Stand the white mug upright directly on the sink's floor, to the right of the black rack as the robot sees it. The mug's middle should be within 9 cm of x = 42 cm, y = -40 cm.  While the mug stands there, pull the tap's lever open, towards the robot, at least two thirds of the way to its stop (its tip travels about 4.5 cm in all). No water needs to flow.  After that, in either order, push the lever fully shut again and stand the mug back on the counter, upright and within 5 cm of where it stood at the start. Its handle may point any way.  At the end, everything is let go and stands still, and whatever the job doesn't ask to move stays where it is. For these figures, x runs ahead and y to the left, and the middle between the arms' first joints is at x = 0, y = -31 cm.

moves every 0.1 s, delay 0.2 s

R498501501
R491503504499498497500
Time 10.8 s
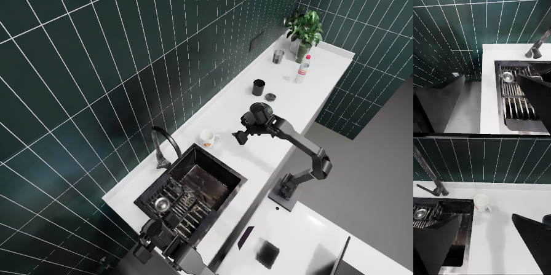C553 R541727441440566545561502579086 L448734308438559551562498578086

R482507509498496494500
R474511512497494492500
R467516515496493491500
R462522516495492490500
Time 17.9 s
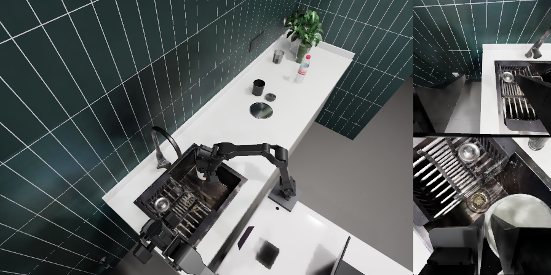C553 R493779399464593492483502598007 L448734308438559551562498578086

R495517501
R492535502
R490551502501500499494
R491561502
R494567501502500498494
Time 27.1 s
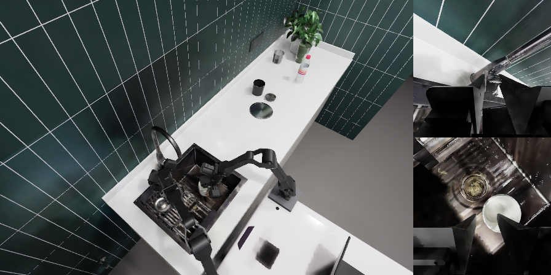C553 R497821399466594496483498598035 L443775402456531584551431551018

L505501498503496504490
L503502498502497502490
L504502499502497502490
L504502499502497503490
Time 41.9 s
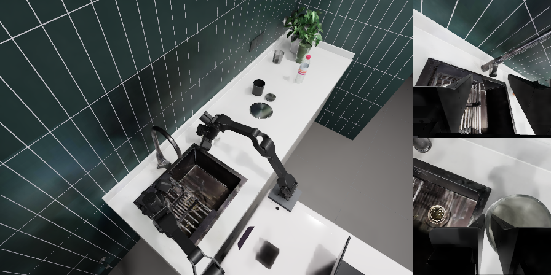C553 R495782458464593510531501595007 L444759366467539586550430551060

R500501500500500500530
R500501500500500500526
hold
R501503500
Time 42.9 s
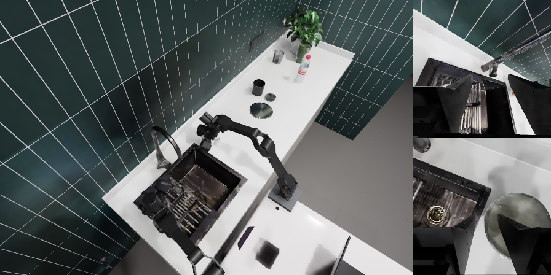C553 R495782458464593511531501595036 L444759366467539586550430551060

R502488499
R504488499500500500514
R504487499500500500514
R505485499500500500507
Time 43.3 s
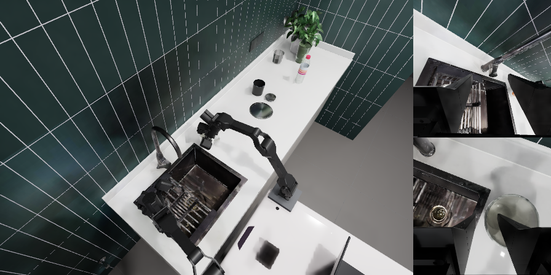C553 R496777457464593510531501595043 L444759366467539586550430551060

R504488500
R505489499500500500521
R506488498500500500519
R507486499500500500508
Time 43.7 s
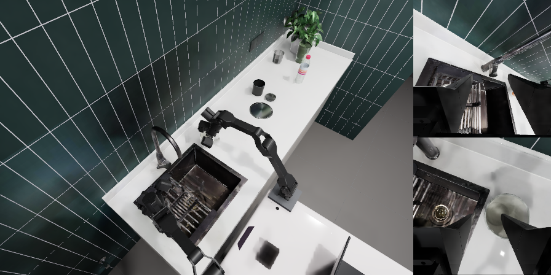C553 R497773457464593510531501595055 L444759366467539586550430551060

R505489499
R505488499500500500521
R506488498500500500519
R508486498500500500509
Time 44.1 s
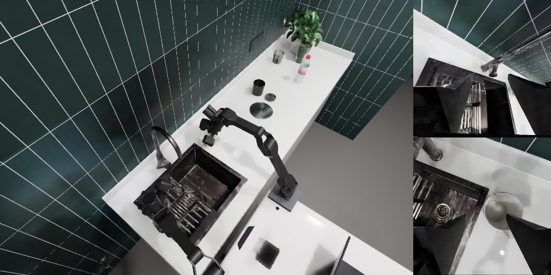C553 R499768456464593510531501595072 L444759366467539586550430551060

R506490498
R503495500
hold
hold
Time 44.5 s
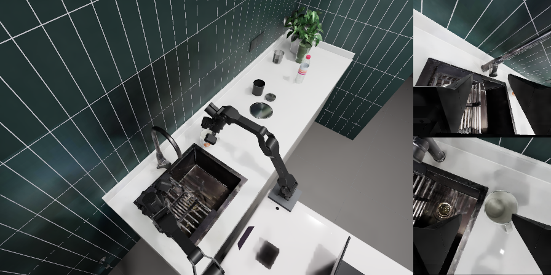C553 R502764456464593510531501595086 L444759366467539586550430551060

hold
hold
hold
hold
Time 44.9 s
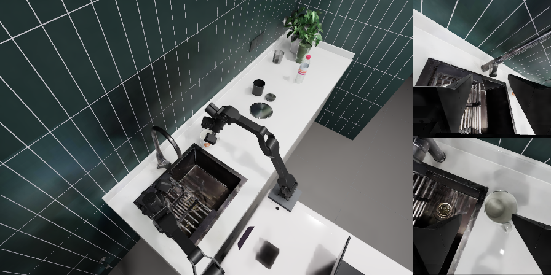C553 R502764456464593510531501595086 L444759366467539586550430551060

hold
hold
hold
hold
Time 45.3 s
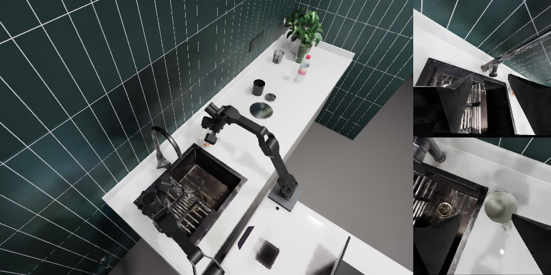C553 R502763456464593510531501595086 L444759366467539586550430551060

hold
hold
hold
hold
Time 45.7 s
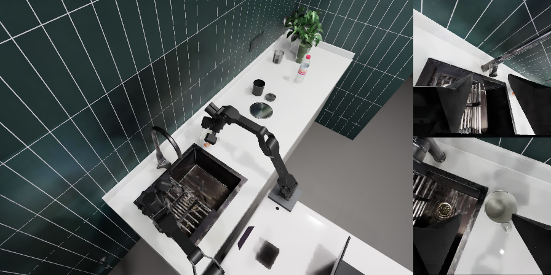C553 R502763456464593510531501595086 L444759366467539586550430551060

hold
hold
hold
hold
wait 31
done
